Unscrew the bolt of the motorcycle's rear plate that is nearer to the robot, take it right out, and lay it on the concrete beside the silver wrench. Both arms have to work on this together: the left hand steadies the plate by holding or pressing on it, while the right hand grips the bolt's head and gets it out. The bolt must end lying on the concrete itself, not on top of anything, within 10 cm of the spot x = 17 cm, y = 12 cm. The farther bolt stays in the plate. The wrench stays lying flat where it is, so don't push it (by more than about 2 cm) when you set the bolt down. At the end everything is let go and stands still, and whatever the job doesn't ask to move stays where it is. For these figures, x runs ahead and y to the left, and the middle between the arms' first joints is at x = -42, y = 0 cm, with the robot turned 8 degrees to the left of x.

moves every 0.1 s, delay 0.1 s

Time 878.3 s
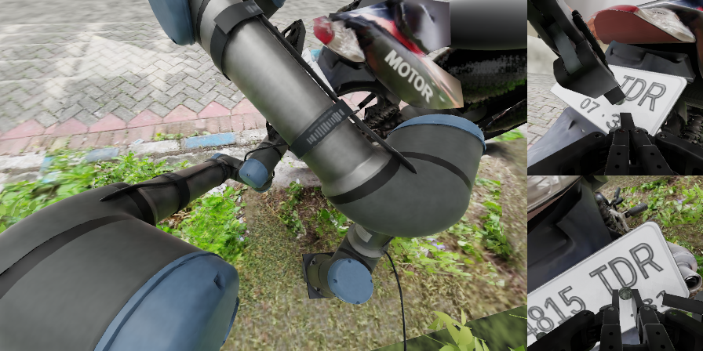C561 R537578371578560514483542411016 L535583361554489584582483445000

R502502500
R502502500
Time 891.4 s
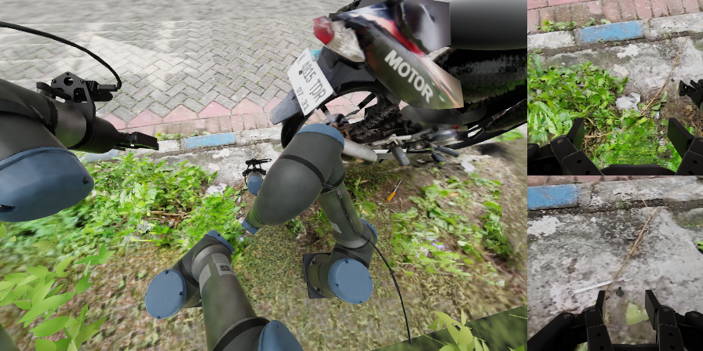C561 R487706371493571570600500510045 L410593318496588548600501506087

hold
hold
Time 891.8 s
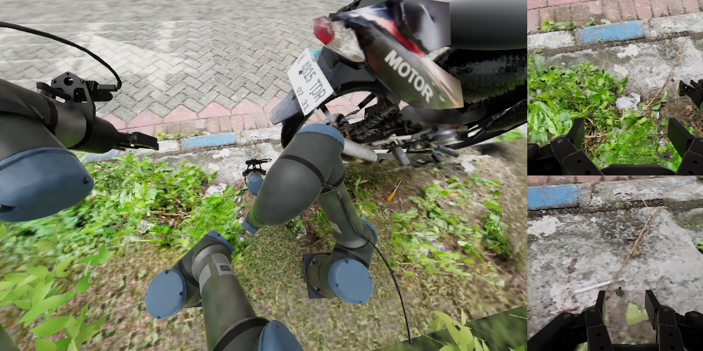C561 R487706371493571570600500510045 L410593318496588548600501506087

done
